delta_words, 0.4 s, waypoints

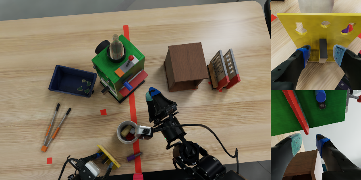R 43 667 178, -48 0 88, 20 -97 11, 22. L -90 780 -13, 59 50 63, 73 1 -69, 37. Camera 813, 0 96 26, 100 0 0

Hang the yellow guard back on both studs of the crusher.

R right 4 down 1 near 2 tipaway 0 open 1 L down 1 near 1 tipaway 0 close 37
